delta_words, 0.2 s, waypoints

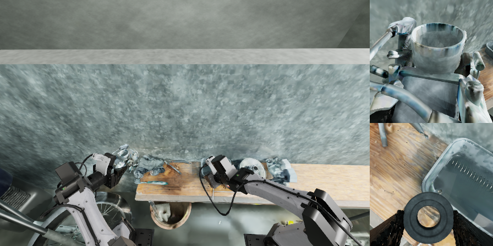R 116 777 354, -34 83 45, 83 3 56, 51. L -297 620 329, 42 49 76, 89 -4 -46, 54. Camera 869, -2 73 69, 100 2 0

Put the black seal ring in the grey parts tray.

R right 13 up 2 away 25 tipnear 1 cw 16 tipleft 1 close 5 L right 0 tipaway 0 close 40
